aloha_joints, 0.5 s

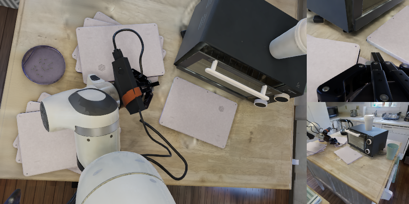R joints 30 37 -8 -118 -71 115 -30, 563 8 42, 29 -85 -44, -95 -33 1, 2. Camera 454 202 735, 7 -26 -96, -3 -97 26
[0.527, 0.647, -0.141, -2.054, -1.237, 2.012, -0.515, 0.02]

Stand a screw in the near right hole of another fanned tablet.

[0.529, 0.651, -0.147, -2.057, -1.261, 2.029, -0.491, 0.00]
